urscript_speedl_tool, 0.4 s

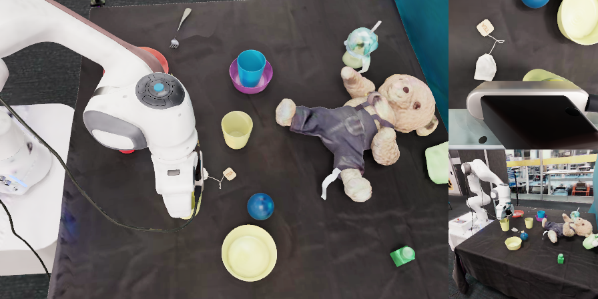R -87 721 291, 2 99 -12, 7 -12 -99, 4. Camera 851, 0 89 45, 100 0 0

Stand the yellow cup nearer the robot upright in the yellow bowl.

speedl(in_tool([0.100, 0.084, -0.027, 0.00, 0.00, 0.00]), a=5)
rq_move(255)
